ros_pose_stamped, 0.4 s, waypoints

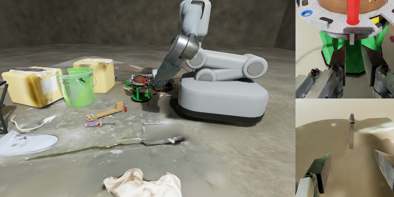R 487 -271 42, 77 46 -45, 52 -85 2, 60. L 325 58 176, 51 -74 -43, -83 -56 -3, 20. Camera 43 1275 603, 20 -89 -40, -98 -22 0
right_pose: {position: {x: 0.4875, y: -0.2714, z: 0.0417}, orientation: {x: -0.817, y: -0.235, z: -0.509, w: 0.133}}
right_gripper: {position: 0.0595}
left_pose: {position: {x: 0.3252, y: 0.0582, z: 0.1758}, orientation: {x: 0.743, y: -0.406, z: 0.475, w: 0.239}}
left_gripper: {position: 0.0203}

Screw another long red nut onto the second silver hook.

right_pose: {position: {x: 0.4892, y: -0.2699, z: 0.0416}, orientation: {x: -0.820, y: -0.218, z: -0.511, w: 0.138}}
right_gripper: {position: 0.0602}
left_pose: {position: {x: 0.3252, y: 0.0580, z: 0.1757}, orientation: {x: 0.743, y: -0.406, z: 0.475, w: 0.239}}
left_gripper: {position: 0.0218}
